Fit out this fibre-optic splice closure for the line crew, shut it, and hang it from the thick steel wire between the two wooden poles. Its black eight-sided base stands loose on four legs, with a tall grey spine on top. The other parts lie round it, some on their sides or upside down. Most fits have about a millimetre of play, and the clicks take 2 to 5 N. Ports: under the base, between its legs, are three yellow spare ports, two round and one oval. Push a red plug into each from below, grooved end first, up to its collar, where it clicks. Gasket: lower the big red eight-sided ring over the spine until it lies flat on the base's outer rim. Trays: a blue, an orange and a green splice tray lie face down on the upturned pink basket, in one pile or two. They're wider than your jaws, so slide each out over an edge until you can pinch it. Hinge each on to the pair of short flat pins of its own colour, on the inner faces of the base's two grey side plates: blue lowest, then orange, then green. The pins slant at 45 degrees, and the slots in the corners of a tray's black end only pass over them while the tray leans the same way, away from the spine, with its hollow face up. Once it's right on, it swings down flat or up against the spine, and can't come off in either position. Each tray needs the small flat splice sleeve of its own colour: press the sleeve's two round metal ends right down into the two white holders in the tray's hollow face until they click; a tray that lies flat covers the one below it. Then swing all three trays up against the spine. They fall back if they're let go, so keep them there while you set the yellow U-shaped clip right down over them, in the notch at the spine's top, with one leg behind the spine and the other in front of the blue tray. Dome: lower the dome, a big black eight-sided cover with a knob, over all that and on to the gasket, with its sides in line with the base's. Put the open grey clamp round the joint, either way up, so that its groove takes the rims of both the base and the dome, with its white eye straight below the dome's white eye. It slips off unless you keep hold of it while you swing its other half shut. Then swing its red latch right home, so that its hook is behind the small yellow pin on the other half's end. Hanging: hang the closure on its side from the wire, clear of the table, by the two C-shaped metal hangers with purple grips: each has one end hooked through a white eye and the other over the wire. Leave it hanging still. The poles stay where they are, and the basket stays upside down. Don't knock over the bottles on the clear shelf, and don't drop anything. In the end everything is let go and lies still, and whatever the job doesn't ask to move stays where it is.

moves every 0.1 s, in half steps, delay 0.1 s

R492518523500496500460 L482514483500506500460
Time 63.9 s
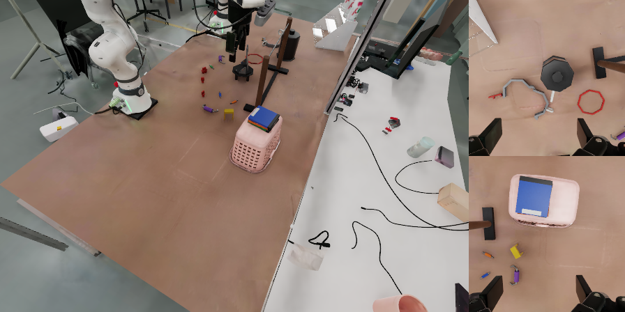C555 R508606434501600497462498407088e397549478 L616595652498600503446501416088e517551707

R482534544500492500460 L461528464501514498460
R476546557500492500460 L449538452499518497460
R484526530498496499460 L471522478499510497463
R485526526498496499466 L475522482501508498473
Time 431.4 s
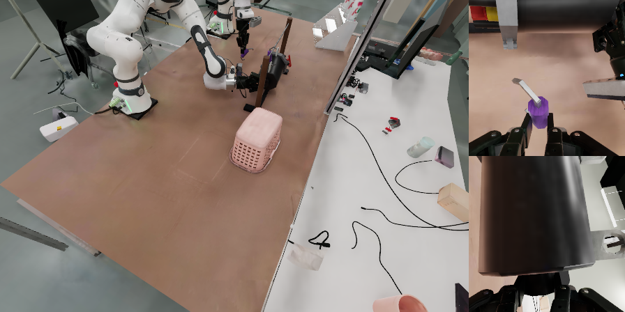C555 R558686514600495498494401485038e421600548 L524672567513596474454483413021e502554686

L548468492487524472490
L551468491486524474490
L553466491488524474490
L551466491489526473490
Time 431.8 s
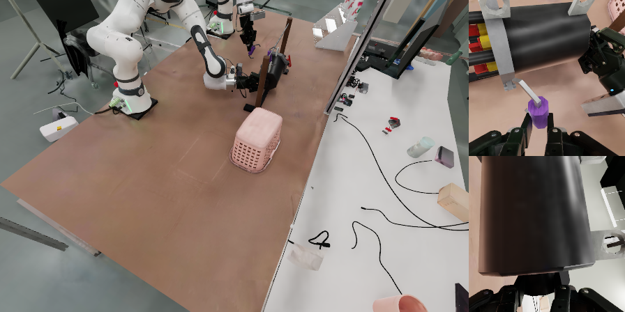C555 R558686514600495498494401485038e421600548 L534666563525589461435486425021e503553689

L551466491487526472490
L550466488486524474490
L552466489486524474490
L551464486487524472490
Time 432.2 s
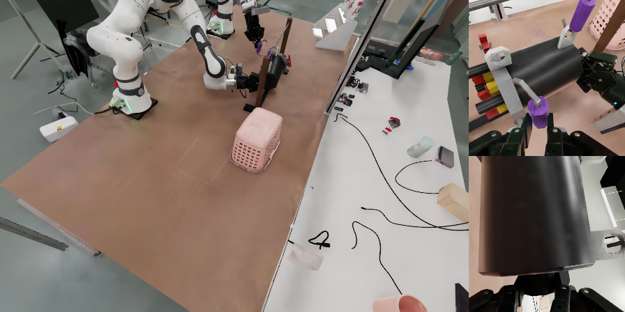C555 R558686514600495498494401485038e421600548 L545659561533579448419494441021e504553690

L549466485487524472490
L545468484488522474490
L531478490492514485490
L513490495495504496490
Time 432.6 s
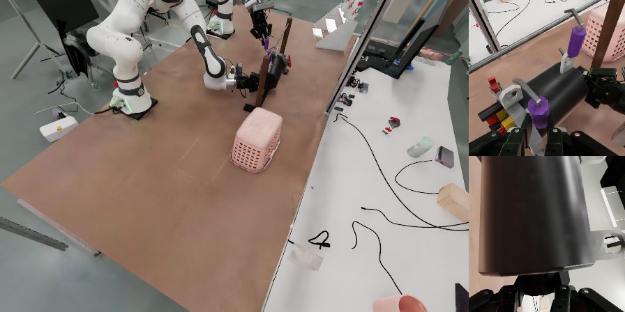C555 R558686514600495498494401485038e421600548 L554653558536568436411506456021e506554688

hold
L502496501
L502494501
L502494501
L502494501
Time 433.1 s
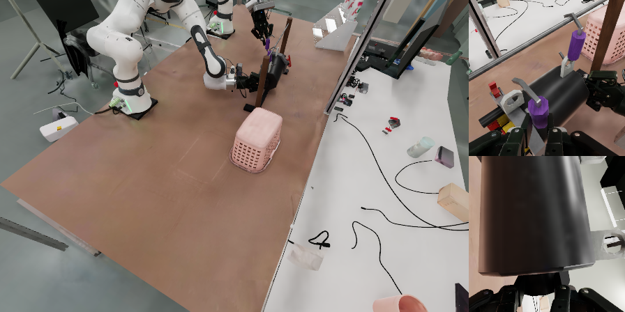C555 R558686514600495498494401485038e421600548 L554653557536567435410506457021e507554688

hold
hold
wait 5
R499500502499502502490 L508500502499498493490
L517502506500496487490
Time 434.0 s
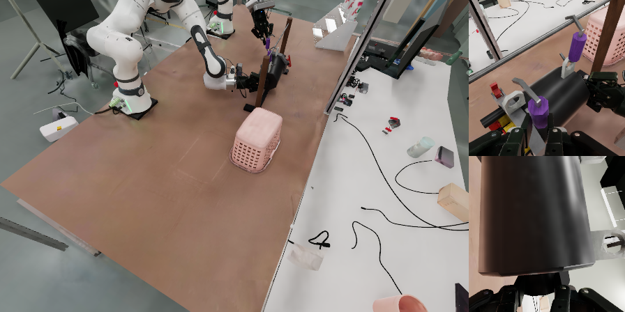C555 R558686514600495498495401485038e421600548 L555653558537566435410507456021e507554688

L521498499498496490490
L519496493
L522496495
L518498495
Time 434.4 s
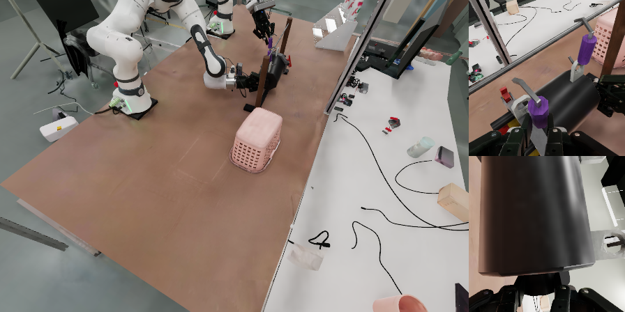C555 R558686515600495497495401485038e420599548 L559652558542564436412512454021e507554688

L512498493
L512498493
L514498493
L511496494
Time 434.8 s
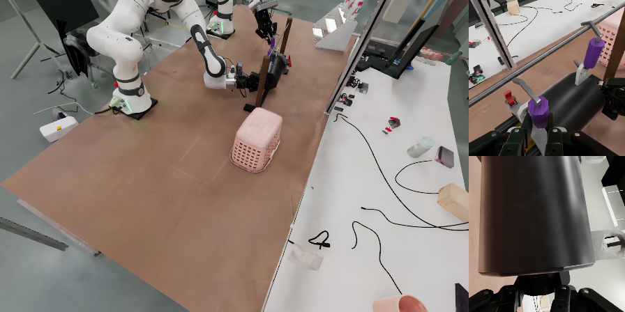C555 R558686515600495497495401485038e420599548 L562651557542564436412512454021e508555687

L510494493
L509496495
L511500496501502503490
L511502496502502505490
